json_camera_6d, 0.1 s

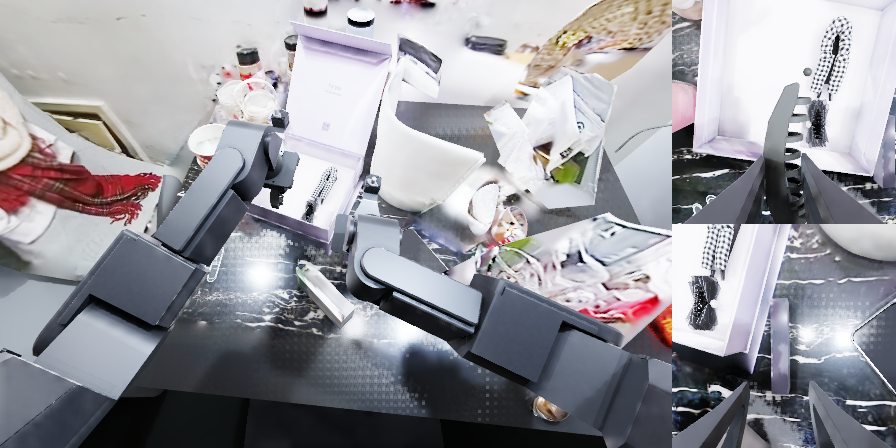R 39 27 590, -8 5 100, 98 17 7, 45. L -114 -83 611, 8 23 97, 97 20 -13, 26. Base. Camera 614, 0 -50 -87
{"right": {"position": [0.039, 0.027, 0.590], "rotation": [0.170, -0.983, 0.065, 0.982, 0.174, 0.067], "gripper": 0.045}, "left": {"position": [-0.114, -0.083, 0.611], "rotation": [0.225, -0.953, 0.204, 0.971, 0.202, -0.126], "gripper": 0.026}, "base": [0.000, 0.000, 0.000]}

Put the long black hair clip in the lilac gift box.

{"right": {"position": [0.039, 0.027, 0.590], "rotation": [0.170, -0.983, 0.065, 0.983, 0.174, 0.065], "gripper": 0.046}, "left": {"position": [-0.102, -0.129, 0.633], "rotation": [0.273, -0.943, 0.192, 0.959, 0.250, -0.133], "gripper": 0.020}, "base": [0.000, 0.000, 0.000]}
